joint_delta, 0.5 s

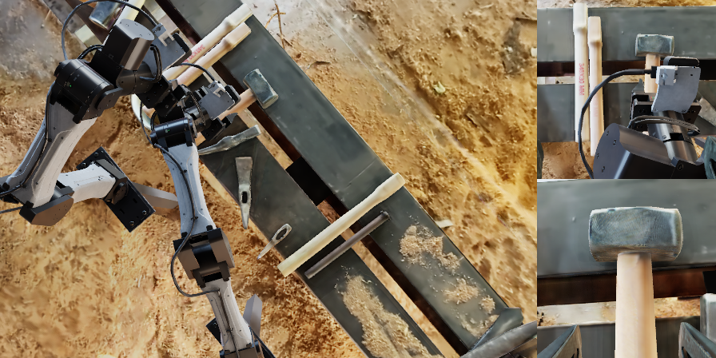R joints 65 147 134 -56 39 60, 332 222 86, 69 -1 -72, -3 -100 -3, 58. L joints 12 76 99 -84 7 10, 270 288 323, 49 -1 -87, 0 -100 2, 98. Camera 234 -55 1362, 5 6 -100, 77 -64 0

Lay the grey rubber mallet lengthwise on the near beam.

R504514514481521505499
